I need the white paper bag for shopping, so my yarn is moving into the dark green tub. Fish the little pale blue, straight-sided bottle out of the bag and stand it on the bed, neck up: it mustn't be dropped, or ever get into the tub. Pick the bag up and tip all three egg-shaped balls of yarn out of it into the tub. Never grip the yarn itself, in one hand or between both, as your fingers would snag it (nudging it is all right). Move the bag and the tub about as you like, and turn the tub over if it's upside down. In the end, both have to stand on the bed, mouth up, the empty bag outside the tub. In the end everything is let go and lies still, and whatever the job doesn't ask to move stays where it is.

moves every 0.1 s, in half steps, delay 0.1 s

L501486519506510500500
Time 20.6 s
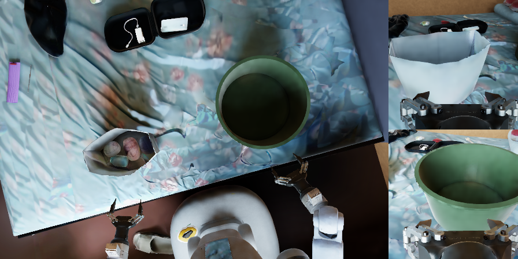C586 R570822230457561567585503553104e598779088 L414818189507555583600496494104e458782051

L504474537513518500500
L502452571522534502491e384514527
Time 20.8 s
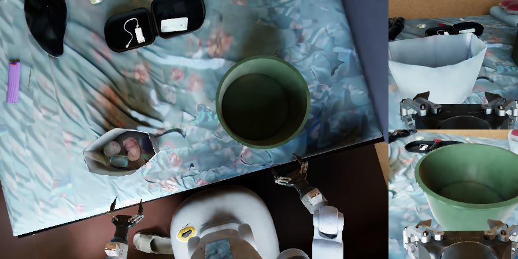C586 R570822230457561567585503553104e598779088 L415816191512553584599496489104e454783052

L506434595531548501491e343522554
L510434601526558505487
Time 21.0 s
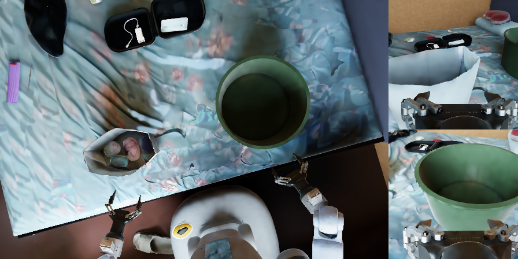C586 R570822230457561567585503553104e598779088 L416808202529541586595499469097e437786058

L513438598520560510491
L522440590510560515489
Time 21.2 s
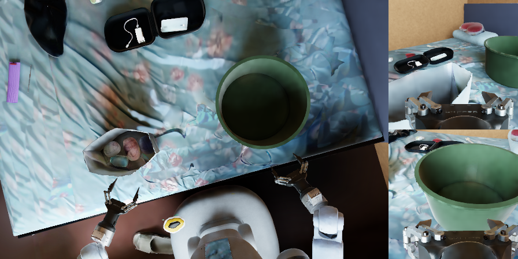C586 R570822230457561567585503553104e598779088 L418803209542537583588503453092e424786065

L529450579501560519493
L532456568495556524492
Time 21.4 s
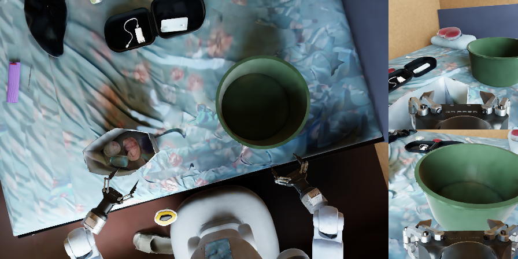C586 R570822230457561567585503553104e598779088 L421797217558538572575509435086e405783077

L528464560492552527495
L525474551490546526484
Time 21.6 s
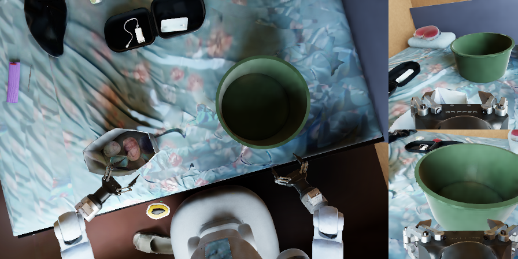C586 R570822230457561567585503553104e598779088 L426792225569547554555514418080e387772094

L513484548491538524486
L507490548491532524490
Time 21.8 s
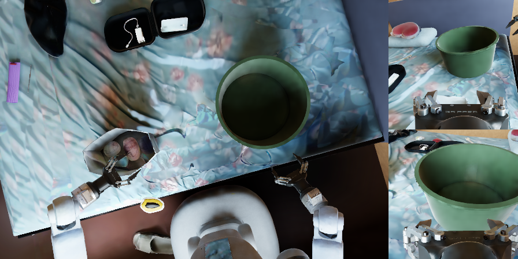C586 R570822230457561567585503553104e598779088 L427791228572554545544515411072e381767104

L504490551491528524500e482484628
L502492551491524524500e489478618
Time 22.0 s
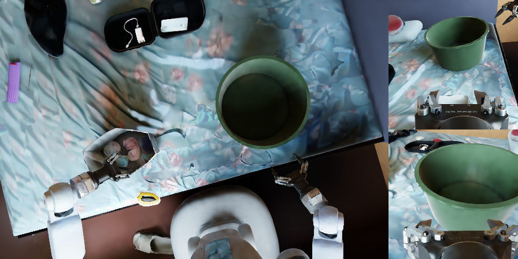C586 R570822230457561567585503553104e598779088 L427791232571562534532515406067e378765117

L493502546491522524500
L492506543491518522500
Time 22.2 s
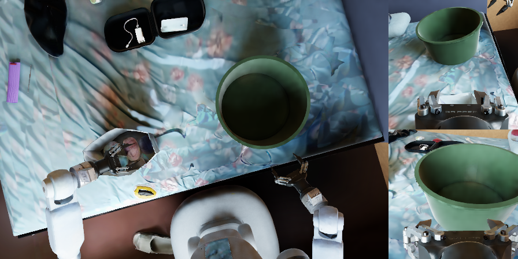C586 R570822230457561567585503553104e598779088 L427792237566571523520513403066e378763131

L488510540491514522500
L477518535490514526500
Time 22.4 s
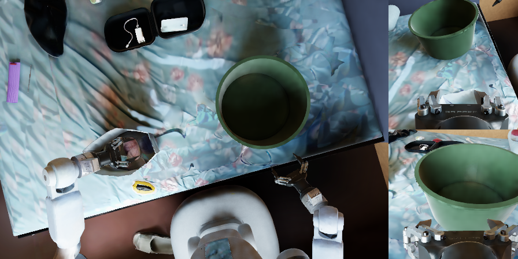C586 R570822230457561567585503553104e598779088 L426792240563575519515512402066e377760137

L473524534488514528500
L464526529485514531500
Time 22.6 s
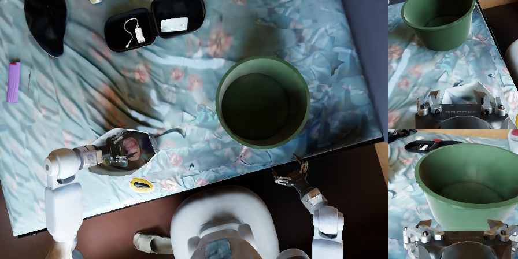C586 R570822230457561567585503553104e598779088 L423795245554583511507509401066e377749146

L458524523484514533500
L444522513482512534500
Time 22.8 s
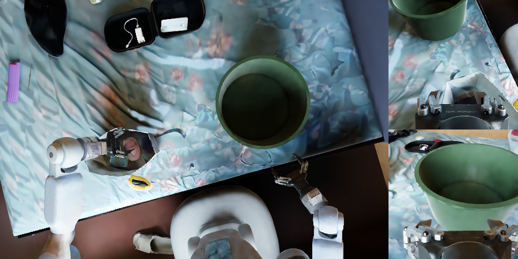C586 R570822230457561567585503553104e598779088 L420798247545589504501504400066e377739153

L435522502479512536500
L421522485476512539500
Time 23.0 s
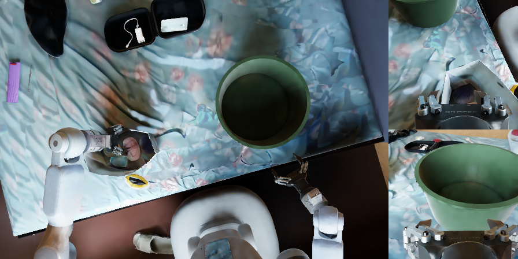C586 R570822230457561567585503553104e598779088 L414801247534594495496496400066e380729160

L412518472474512538500
L404516464474510538500
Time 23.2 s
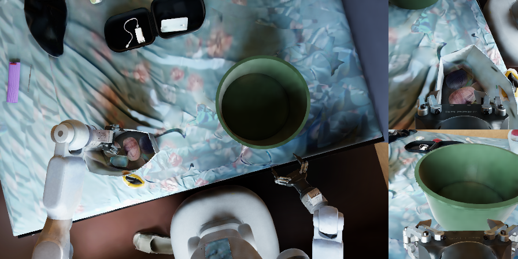C586 R570822230457561567585503553104e598779088 L409802245524596487492489401066e383721164

L402516459474508538500
L427512466481506530500
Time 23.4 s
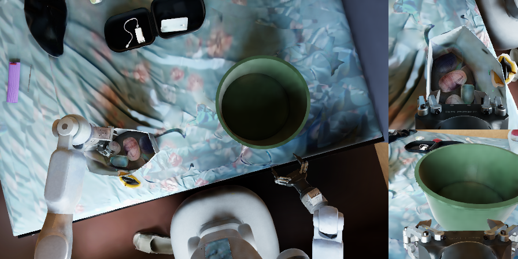C586 R570822230457561567585503553104e598779088 L400804242511597477491478403066e387712169

L448506477486504519500
L474502488493502508500e519478514
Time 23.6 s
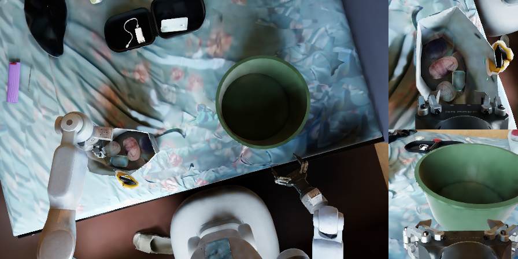C586 R570822230457561567585503553104e598779088 L392805238500595470491470405066e391707172

L488500497
hold
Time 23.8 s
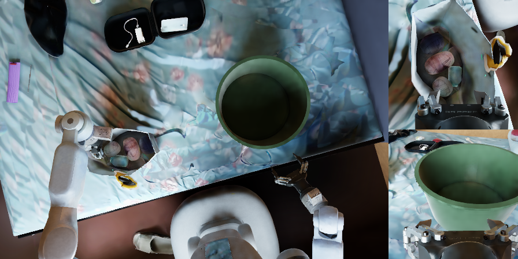C586 R570822230457561567585503553104e598779088 L391805238499595470491470405066e392706173

hold
hold
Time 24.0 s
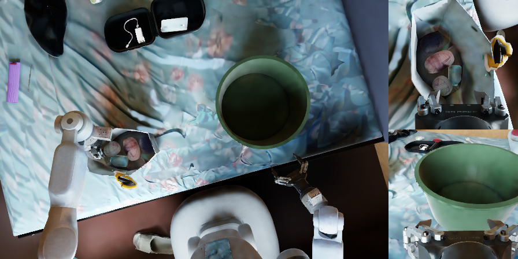C586 R570822230457561567585503553104e598779088 L391805238499595470491470405066e392705173

hold
L501516496
L500534492
L500568477
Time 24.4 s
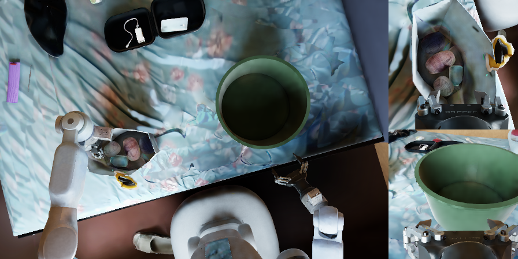C586 R570822230457561567585503553104e598779088 L392808238499596470491470405066e392706173

L497594468498502501500e498516506
L497608462e501522511
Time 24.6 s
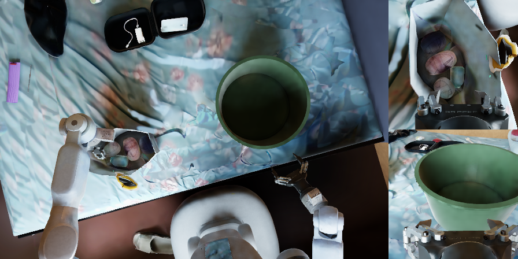C586 R570822230457561567585503553104e598779088 L391814237499596471491471405066e392708173

L497606462
L499604462498502499500
